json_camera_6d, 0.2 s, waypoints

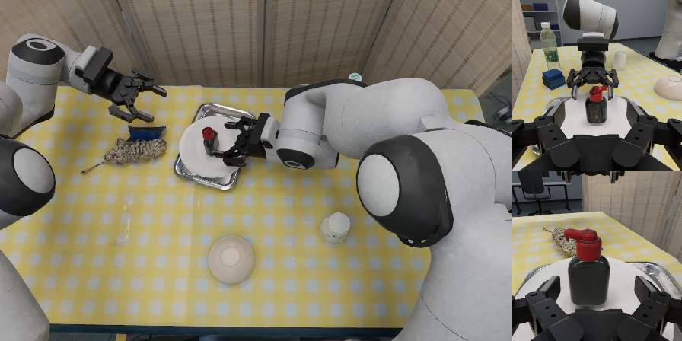R -97 -88 940, -90 -15 41, 32 -87 38, 85. L -256 -167 862, 90 39 16, -31 87 -38, 72. Camera 898, 0 -40 -92
{"right": {"position": [-0.097, -0.088, 0.940], "rotation": [-0.302, -0.475, -0.827, 0.322, -0.867, 0.380], "gripper": 0.085}, "left": {"position": [-0.256, -0.167, 0.862], "rotation": [0.293, -0.294, -0.910, -0.308, 0.872, -0.381], "gripper": 0.072}}

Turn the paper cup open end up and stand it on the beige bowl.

{"right": {"position": [-0.050, -0.071, 0.902], "rotation": [-0.288, -0.473, -0.833, 0.310, -0.869, 0.387], "gripper": 0.085}, "left": {"position": [-0.256, -0.168, 0.862], "rotation": [0.294, -0.293, -0.910, -0.307, 0.873, -0.380], "gripper": 0.072}}
